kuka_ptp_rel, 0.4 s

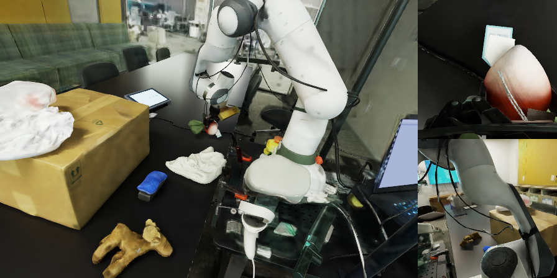R joints -7 45 -25 -123 90 170 -83, 382 -377 89, 14 -23 -96, 49 86 -13, 67. Camera 185 661 647, 16 -84 -52, -95 -28 16

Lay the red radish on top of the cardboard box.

PTP_REL {A1 11.12, A2 -4.49, A3 -6.19, A4 -4.52, A5 -12.19, A6 -1.21, A7 16.94}
GRIP(27.4)
